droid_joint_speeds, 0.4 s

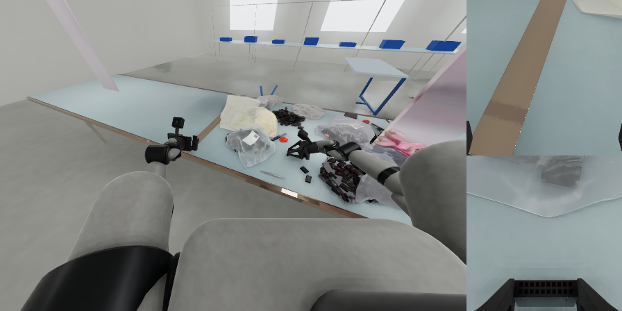R joints -21 52 -22 -82 25 1 -57, 582 -253 39, 37 72 -58, 90 -44 3, 37. L joints 11 23 17 -133 19 55 -15, 580 281 125, 88 -15 -44, -17 -99 0, 89. Torso joints 560. Base. Camera 62 58 534, 70 0 -71, 0 -100 0

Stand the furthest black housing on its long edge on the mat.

[0.13, -0.15, 0.13, 0.21, 0.09, -0.25, -0.09, 1.00, 0.00, 0.00, 0.00, 0.00, 0.00, 0.00, 0.00, 0.01, 0.000, 0.000, 0.000, 0.000]
